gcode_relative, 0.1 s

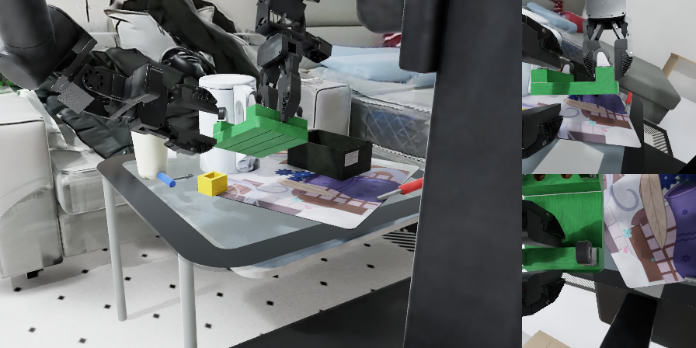R 237 57 177, -45 32 -84, -89 -15 42, 30. L 285 169 167, -2 -94 -35, -44 32 -84, 51. Camera -527 573 387, 80 -50 -33, -53 -85 0

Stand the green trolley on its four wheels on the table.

T1 G91 G1 X0.0 Y0.0 Z0.0 A0.0 B0.0 C0.0 S0.0
T2 G91 G1 X0.4 Y-8.8 Z-4.2 A0.1 B0.0 C0.5 S51.6
